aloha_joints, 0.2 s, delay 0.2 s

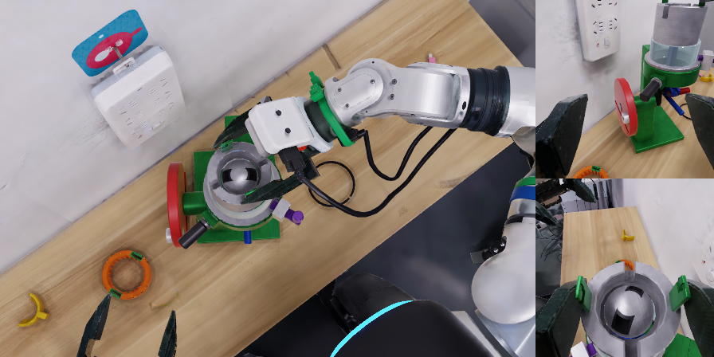R joints -71 -68 48 -15 69 30 34, 283 -16 302, 17 88 -45, 98 -18 1, 63. L joints 21 79 -13 -11 -64 -40 -32, 226 167 244, 62 -78 -5, -78 -62 0, 69. Camera 127 59 1050, 17 -12 -98, -60 -80 0
[0.373, 1.386, -0.235, -0.198, -1.115, -0.706, -0.567, 0.87, -1.247, -1.189, 0.836, -0.254, 1.209, 0.518, 0.591, 0.79]

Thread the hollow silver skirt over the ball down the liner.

[0.373, 1.386, -0.235, -0.198, -1.115, -0.706, -0.567, 0.88, -1.182, -1.152, 0.888, -0.239, 1.134, 0.466, 0.568, 0.63]
